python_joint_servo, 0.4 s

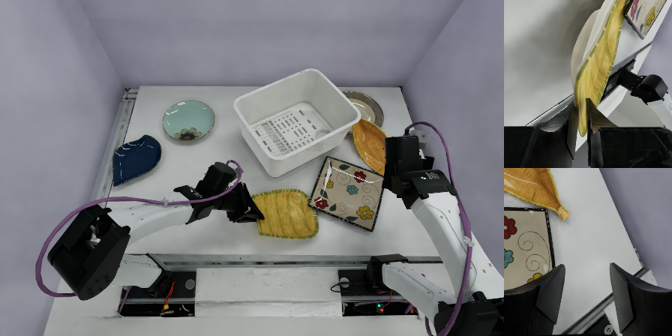R joints 4 57 51 -48 39 12, 233 -387 175, 50 -60 -62, -46 -80 39, 51. L joints -40 79 35 -5 28 -62, 175 21 75, 14 -74 -66, 14 -65 75, 7. Camera -115 46 863, 50 -1 -87, -1 -100 0
right.servo_j([0.078, 0.994, 0.883, -0.840, 0.687, 0.213])
right.gripper.move(0.051)
left.servo_j([-0.694, 1.381, 0.614, -0.085, 0.490, -1.081])
left.gripper.move(0.007)

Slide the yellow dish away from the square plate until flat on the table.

left.servo_j([-0.668, 1.350, 0.582, -0.142, 0.520, -1.035])
left.gripper.move(0.000)
